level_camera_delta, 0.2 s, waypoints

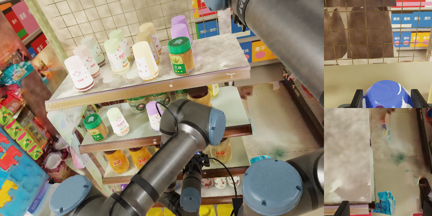R 216 294 648, 5 88 47, 100 -2 -8, 88. L -53 876 705, 13 28 95, 99 0 -13, 61. Camera 1231, -15 62 77, 97 24 0

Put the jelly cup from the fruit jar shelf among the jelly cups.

L529480459501518507460
